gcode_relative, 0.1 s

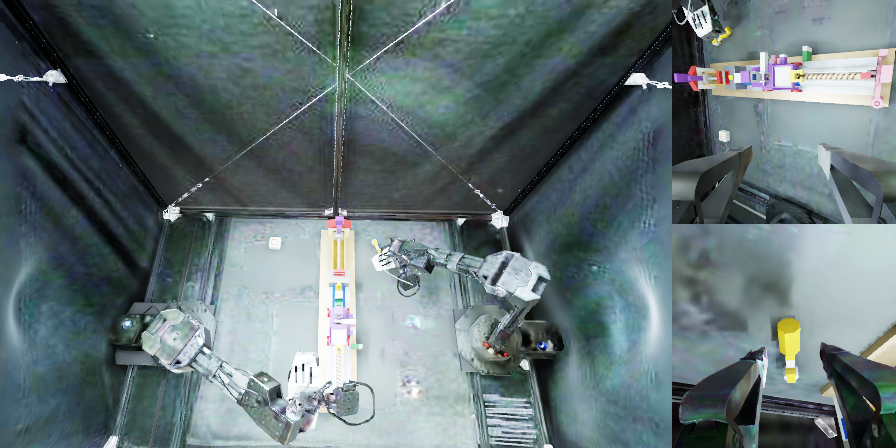R 257 -168 54, 25 11 -96, -42 91 0, 39. L -120 58 299, 50 -14 -86, -87 -2 -50, 56. Camera -208 17 1216, 45 -1 -89, 2 -100 2

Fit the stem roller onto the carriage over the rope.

T1 G91 G1 X0.9 Y0.4 Z-2.9 A0.1 B-0.1 C0.3 S40.0
T2 G91 G1 X0.0 Y0.0 Z0.0 A0.0 B0.0 C0.0 S57.0
